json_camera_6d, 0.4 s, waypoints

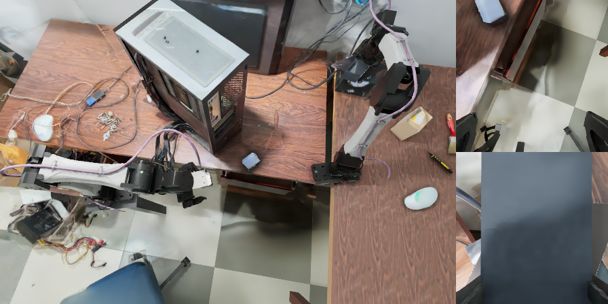R 599 -403 981, 33 -5 94, 74 63 -23, 57. L -97 120 800, 57 16 81, 23 91 -34, 89. Camera 959, -1 -32 -95
{"right": {"position": [0.599, -0.403, 0.981], "rotation": [0.582, -0.775, -0.246, 0.742, 0.630, -0.230], "gripper": 0.057}, "left": {"position": [-0.097, 0.120, 0.800], "rotation": [0.793, -0.378, -0.478, 0.227, 0.911, -0.343], "gripper": 0.089}}

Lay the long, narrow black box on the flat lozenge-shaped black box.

{"right": {"position": [0.598, -0.397, 0.988], "rotation": [0.585, -0.776, -0.235, 0.741, 0.629, -0.234], "gripper": 0.016}, "left": {"position": [-0.097, 0.120, 0.800], "rotation": [0.793, -0.378, -0.478, 0.227, 0.911, -0.343], "gripper": 0.089}}
